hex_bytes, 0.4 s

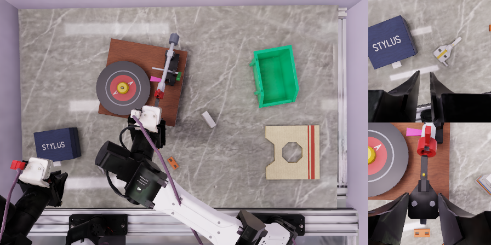R -94 706 6, 14 58 81, 99 -2 -16, 44. L -342 664 -145, 13 77 63, 98 0 -20, 14. Camera 856, -1 100 0, 100 1 0

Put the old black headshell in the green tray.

73989E73387678B7589B0800800800800800800D47
